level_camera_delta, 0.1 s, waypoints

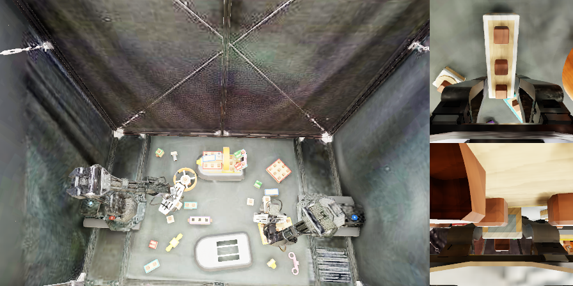R 252 1208 256, 2 50 86, -100 -1 3, 31. L -188 1210 253, 8 100 -5, 53 0 85, 31. Camera 1228, 0 90 44, 100 0 0

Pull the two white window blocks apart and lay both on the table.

R500499500500500500514 L501499499500501500514
